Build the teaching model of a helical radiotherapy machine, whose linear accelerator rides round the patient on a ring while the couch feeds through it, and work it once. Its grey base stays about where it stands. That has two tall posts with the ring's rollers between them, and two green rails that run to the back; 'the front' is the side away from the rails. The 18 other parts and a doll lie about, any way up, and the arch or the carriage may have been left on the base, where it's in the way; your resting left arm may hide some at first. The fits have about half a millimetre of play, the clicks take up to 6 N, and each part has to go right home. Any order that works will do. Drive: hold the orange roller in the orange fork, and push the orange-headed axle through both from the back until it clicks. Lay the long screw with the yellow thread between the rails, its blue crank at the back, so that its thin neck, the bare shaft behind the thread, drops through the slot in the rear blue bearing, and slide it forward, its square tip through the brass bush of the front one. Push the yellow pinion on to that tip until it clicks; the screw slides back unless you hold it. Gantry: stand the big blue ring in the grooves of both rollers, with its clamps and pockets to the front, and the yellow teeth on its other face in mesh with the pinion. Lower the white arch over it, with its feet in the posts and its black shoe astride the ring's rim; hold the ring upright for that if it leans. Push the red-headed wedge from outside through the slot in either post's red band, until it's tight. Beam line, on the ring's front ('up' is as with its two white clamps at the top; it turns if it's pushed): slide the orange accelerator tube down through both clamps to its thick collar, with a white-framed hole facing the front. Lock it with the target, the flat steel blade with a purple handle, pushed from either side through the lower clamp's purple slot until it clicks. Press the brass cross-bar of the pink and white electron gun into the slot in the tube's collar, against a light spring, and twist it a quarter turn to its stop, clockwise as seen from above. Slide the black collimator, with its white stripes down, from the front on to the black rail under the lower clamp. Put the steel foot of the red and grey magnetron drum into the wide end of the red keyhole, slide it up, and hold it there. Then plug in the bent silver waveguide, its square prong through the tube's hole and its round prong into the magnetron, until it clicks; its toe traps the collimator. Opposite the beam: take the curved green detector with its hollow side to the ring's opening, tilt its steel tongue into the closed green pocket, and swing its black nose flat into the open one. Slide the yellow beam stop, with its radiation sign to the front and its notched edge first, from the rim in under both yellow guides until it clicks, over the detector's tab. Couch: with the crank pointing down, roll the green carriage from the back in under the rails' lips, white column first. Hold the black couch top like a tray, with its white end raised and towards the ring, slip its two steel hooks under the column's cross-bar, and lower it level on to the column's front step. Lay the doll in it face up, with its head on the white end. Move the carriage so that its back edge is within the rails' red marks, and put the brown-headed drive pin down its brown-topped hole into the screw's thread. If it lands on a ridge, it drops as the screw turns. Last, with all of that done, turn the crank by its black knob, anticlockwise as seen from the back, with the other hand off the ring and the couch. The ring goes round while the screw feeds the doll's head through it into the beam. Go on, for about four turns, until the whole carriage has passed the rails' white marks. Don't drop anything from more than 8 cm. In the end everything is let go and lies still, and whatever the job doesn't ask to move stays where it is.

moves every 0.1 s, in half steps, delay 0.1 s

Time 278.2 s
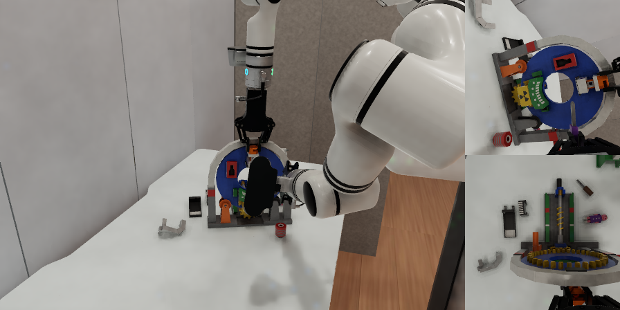C521 R515572448497600502600503507021e556463471 L532585438494533594514407534008e535515325

L521478561536494488493e506566552
L513488540523496492493e503542539
L506484538523498492493
L503486532523498492493
L508490529519498495493
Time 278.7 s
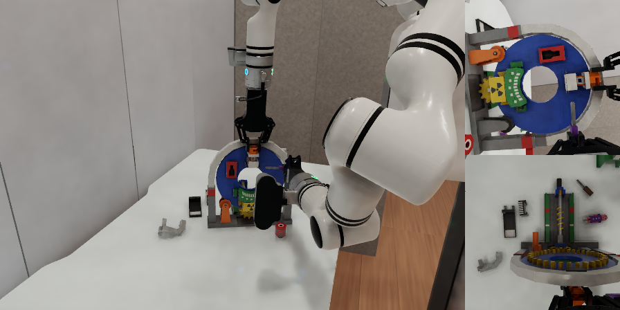C521 R515572448497600502600503507021e556463471 L534582447492513599506401514008e537527334

L505490526519498495493
L500492521519498493493
L500494515511500495493
L497494511506500498493
L492496508
